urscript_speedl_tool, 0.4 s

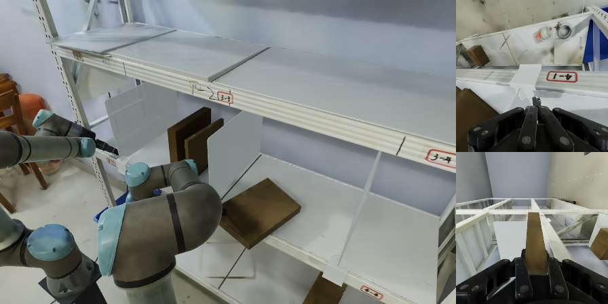R -19 715 610, 98 2 -20, -1 100 2, 33. L -494 746 999, 66 70 28, -63 32 71, 0. Camera 778, 0 60 80, 100 0 0

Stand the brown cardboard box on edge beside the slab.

speedl(in_tool([0.134, -0.107, -0.120, -0.72, -0.04, 0.66]), a=5) # right
rq_move(255) # right
speedl(in_tool([0.000, 0.000, 0.000, 0.00, 0.00, 0.00]), a=5) # left
rq_move(255) # left
